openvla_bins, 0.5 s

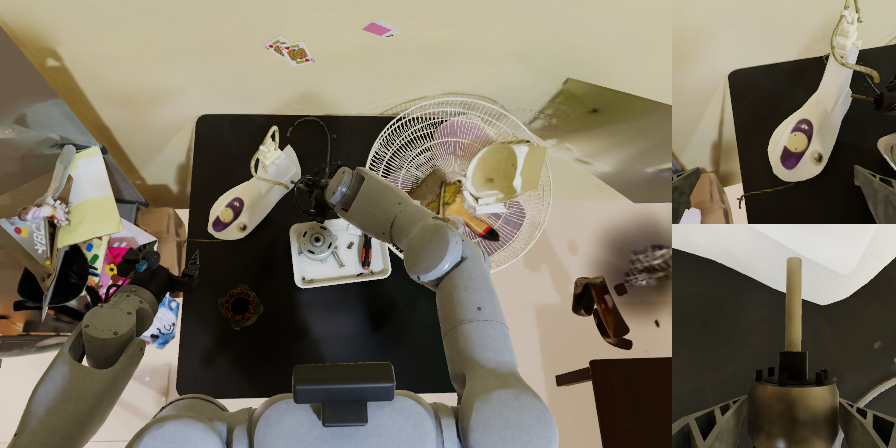R -40 -72 1405, -31 -5 95, 41 -91 8, 44. L -311 53 1123, 17 -54 83, 97 23 -5, 83. Camera 1334, 1 -33 -94

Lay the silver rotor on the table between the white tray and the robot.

130 154 69 116 129 117 0 128 128 128 128 128 128 255
